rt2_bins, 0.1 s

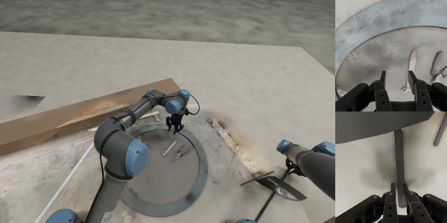R 351 -827 15, 0 1 -100, 76 65 0, 14. L 564 -62 81, -26 18 -95, -58 -82 0, 41. Camera -44 -27 977, 66 0 -75, 4 -100 3

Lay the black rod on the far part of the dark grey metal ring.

0 127 127 128 128 128 127 254 128 128 128 128 128 128 137
